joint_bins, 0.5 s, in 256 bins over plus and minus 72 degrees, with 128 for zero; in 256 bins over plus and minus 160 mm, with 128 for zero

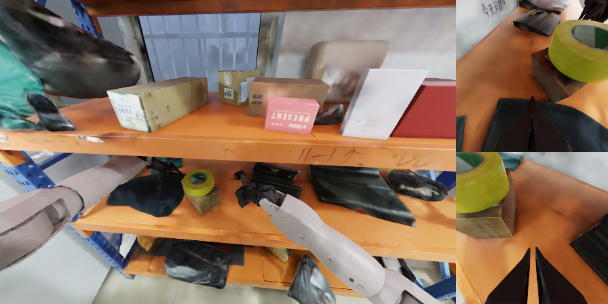R joints -29 -30 45 109 -57 -54 -24, 609 11 82, 64 45 -63, 58 -81 1, 9. L joints 73 49 -87 -52 52 -5 73, 740 312 89, 10 -81 -58, -99 -14 1, 0. Torso joints -431. Base. Camera 150 60 617, 83 -1 -55, -1 -100 0

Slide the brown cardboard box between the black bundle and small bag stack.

132 140 141 134 122 137 101 0 128 107 131 156 123 111 149 0 128 128 128 128
